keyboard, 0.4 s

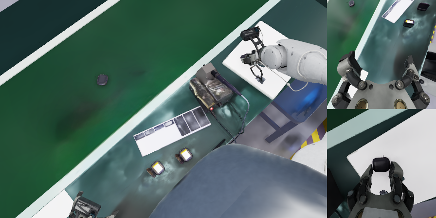R 368 991 591, -18 87 47, 93 0 36, 47. L -210 911 6, 25 57 78, 91 15 -39, 121. Camera 1017, 0 94 34, 100 0 0

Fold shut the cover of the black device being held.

R> x8 L> x1
